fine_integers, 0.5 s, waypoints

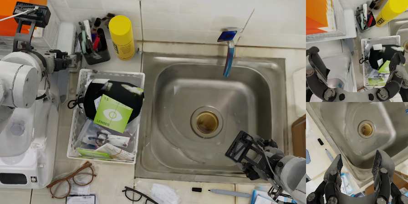R 344 -237 170, 39 42 -82, 83 -55 11, 62. L 565 239 295, 58 -8 -81, -15 -99 -1, 120. Camera 235 -3 1118, 24 0 -97, 1 -100 0
34355,-23680,16957,-24786,-13778,-8411,6212,56478,23926,29527,29406,-2244,9556,12020

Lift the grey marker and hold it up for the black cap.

23631,-24174,6363,-21136,-19114,-4395,5364,56478,23926,29527,29406,-2244,9556,12020
